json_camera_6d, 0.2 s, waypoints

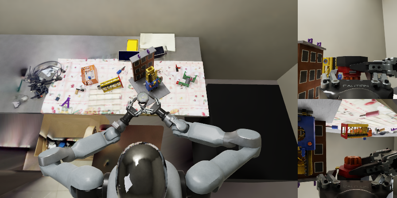R -38 -4 1160, -76 -59 27, -65 68 -33, 83. L -37 0 1169, 64 -77 9, 75 60 -27, 65. Camera 1221, 0 -43 -90
{"right": {"position": [-0.038, -0.004, 1.160], "rotation": [-0.014, 0.427, 0.904, -0.650, 0.683, -0.333], "gripper": 0.083}, "left": {"position": [-0.037, 0.000, 1.169], "rotation": [-0.159, -0.238, -0.958, 0.755, 0.596, -0.273], "gripper": 0.065}}

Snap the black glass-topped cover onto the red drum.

{"right": {"position": [-0.038, -0.005, 1.158], "rotation": [-0.019, 0.420, 0.907, -0.649, 0.685, -0.331], "gripper": 0.084}, "left": {"position": [-0.041, 0.002, 1.178], "rotation": [-0.142, -0.250, -0.958, 0.760, 0.593, -0.267], "gripper": 0.023}}
